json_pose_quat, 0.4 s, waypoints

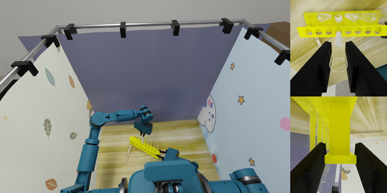R 356 -50 82, 49 77 -41, -84 54 0, 34. L 458 78 239, -10 5 -99, -55 -84 1, 16. Camera -77 71 1258, 68 -3 -73, -5 -100 -2
{"right": {"position": [0.356, -0.050, 0.082], "rotation": [0.477, -0.402, 0.736, 0.262], "gripper": 0.034}, "left": {"position": [0.458, 0.078, 0.239], "rotation": [0.011, -0.957, 0.285, 0.056], "gripper": 0.016}}

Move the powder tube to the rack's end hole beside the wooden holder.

{"right": {"position": [0.356, -0.049, 0.082], "rotation": [0.478, -0.401, 0.736, 0.262], "gripper": 0.028}, "left": {"position": [0.494, 0.165, 0.238], "rotation": [0.005, -0.962, 0.275, 0.003], "gripper": 0.009}}
